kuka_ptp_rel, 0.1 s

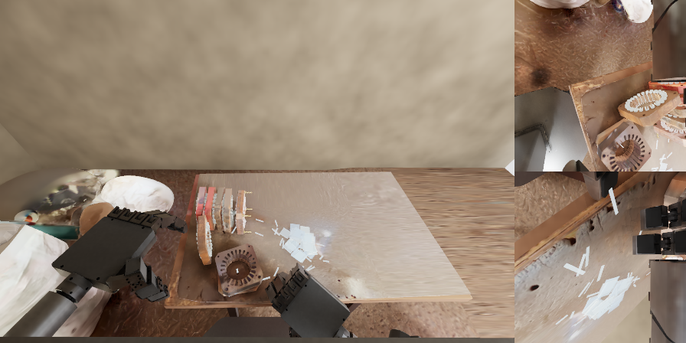R joints 114 -84 -34 28 -106 -87 -39, 255 -102 12, 56 -1 -83, -82 -12 -56, 48, tips -108 -45 147, -127 -96 145, -102 -113 149, -51 -80 42, -34 -101 43. L joints -110 -54 9 127 -112 81 -91, 251 230 228, -8 -12 -99, 91 41 -12, 131, tips -106 20 158, -179 163 137, -155 185 138, -47 84 40, -28 103 41. Torso joints 11. Base. Camera 33 -1 757, 72 0 -70, 0 -100 1

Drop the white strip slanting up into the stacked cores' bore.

R: PTP_REL {A1 0.06, A2 0.12, A3 0.04, A4 0.19, A5 -0.06, A6 0.08, A7 -0.07}
R: GRIP(36.2)
R: SET_thumb({thumb_x -0.2, thumb_y -1.5, thumb_z -1.1})
R: SET_index({index_x 3.1, index_y 3.0, index_z -0.7})
R: SET_middle({middle_x 2.8, middle_y 3.0, middle_z -1.1})
L: GRIP(129.9)
